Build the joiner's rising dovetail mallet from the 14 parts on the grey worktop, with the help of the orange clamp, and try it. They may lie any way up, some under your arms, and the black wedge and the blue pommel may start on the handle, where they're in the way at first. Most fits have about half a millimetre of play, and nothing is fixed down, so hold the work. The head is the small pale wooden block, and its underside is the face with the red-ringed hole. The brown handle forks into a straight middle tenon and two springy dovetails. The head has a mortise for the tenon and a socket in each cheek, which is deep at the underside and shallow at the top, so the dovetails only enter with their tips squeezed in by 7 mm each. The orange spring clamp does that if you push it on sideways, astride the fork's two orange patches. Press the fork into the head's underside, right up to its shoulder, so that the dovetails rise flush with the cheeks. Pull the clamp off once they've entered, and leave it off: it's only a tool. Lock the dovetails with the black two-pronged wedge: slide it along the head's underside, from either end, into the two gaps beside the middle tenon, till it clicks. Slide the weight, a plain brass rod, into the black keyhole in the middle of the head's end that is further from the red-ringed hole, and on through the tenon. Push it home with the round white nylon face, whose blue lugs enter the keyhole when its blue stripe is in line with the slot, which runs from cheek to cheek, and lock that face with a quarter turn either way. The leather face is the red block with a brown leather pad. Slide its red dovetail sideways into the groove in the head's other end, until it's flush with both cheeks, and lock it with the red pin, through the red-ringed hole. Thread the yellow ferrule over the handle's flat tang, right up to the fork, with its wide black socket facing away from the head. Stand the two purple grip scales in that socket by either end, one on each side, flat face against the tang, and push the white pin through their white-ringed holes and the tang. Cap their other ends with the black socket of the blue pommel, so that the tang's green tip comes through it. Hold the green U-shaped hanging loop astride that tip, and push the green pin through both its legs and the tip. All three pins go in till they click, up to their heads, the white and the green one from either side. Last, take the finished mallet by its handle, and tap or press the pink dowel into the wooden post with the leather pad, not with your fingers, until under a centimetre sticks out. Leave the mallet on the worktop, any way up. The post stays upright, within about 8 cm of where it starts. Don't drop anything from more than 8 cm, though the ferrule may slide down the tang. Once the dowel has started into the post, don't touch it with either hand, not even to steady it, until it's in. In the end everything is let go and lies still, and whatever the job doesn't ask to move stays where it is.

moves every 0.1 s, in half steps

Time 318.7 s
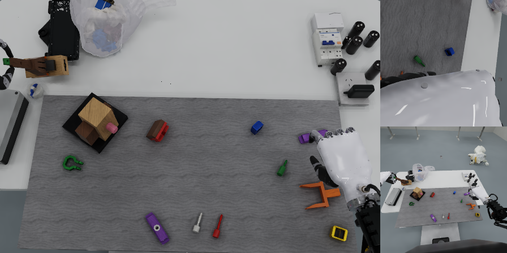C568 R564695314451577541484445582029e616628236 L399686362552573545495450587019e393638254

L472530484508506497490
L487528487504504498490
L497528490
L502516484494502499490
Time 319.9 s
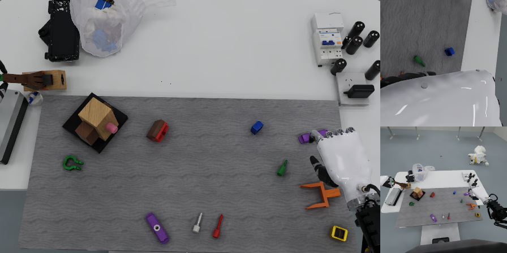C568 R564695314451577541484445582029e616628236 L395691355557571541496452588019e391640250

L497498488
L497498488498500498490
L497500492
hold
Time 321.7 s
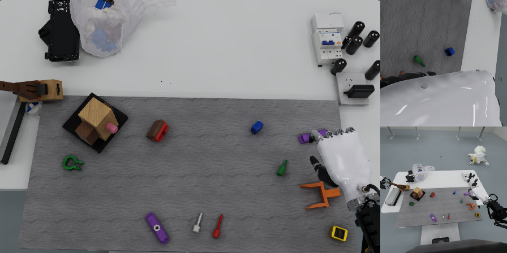C568 R564695314451577541484445582029e616628236 L389688349566567533496459591019e389638249

L494500474
L496500474
L496502474498500502490
L494502474
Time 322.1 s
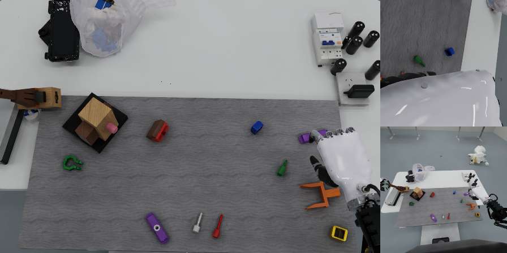C568 R564695314451577541484445582029e616628236 L389688344566568532497460592019e386636244

L494500474498502500490
L493500472
L495500472
L495500470498502500490
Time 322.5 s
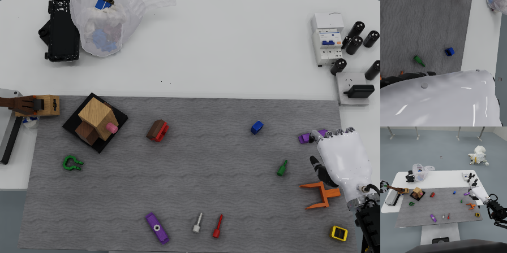C568 R564695314451577541484445582029e616628236 L388688339567568530498461592019e384634240

L495502468
L495500470e487498469
L495500470e489498469
L493512467494500501490
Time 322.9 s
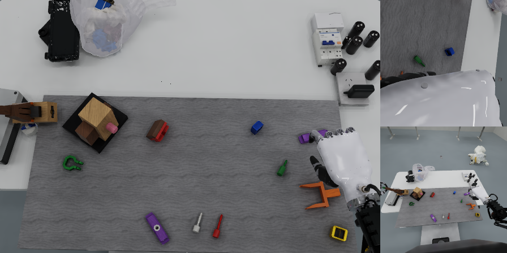C568 R564695314451577541484445582029e616628236 L388687334567568530499461592019e381633235

L495510470
L496502480
L497502488
L497500490
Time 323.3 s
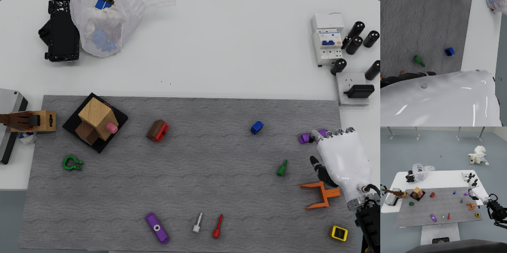C568 R564695314451577541484445582029e616628236 L388688330567569529499463593019e380631232

L499500490
L499500488
L499500488
L497500488
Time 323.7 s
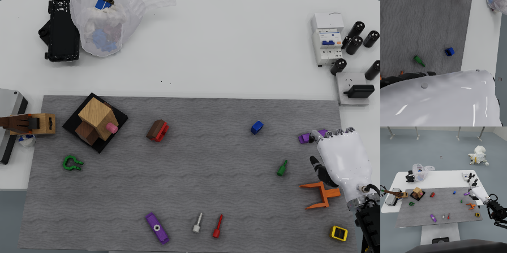C568 R564695314451577541484445582029e616628236 L387688328567569529499463593019e380630231

L497500492
hold
hold
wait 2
L508472503
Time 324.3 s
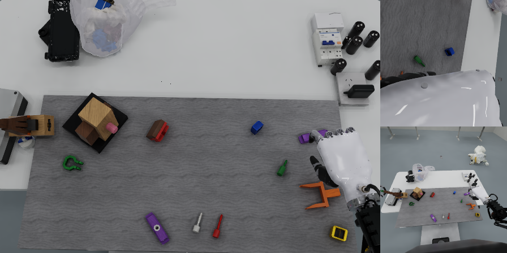C568 R564695314451577541484445582029e616628236 L387688327567569529499463593019e380629230

L515444507
L527420512504506498490
L537414513505508493490
L552410519507514487490
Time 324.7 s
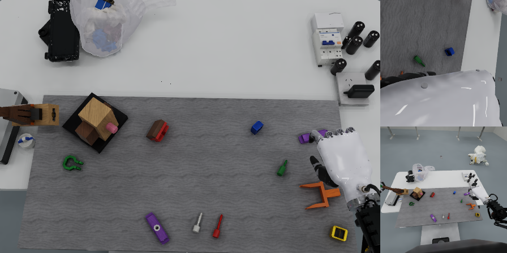C568 R564695314451577541484445582029e616628236 L394673329571565526501462592019e379622229

L558408523507518485490
L570412520504524484490
L576420515499528486490
L577446505501524490490
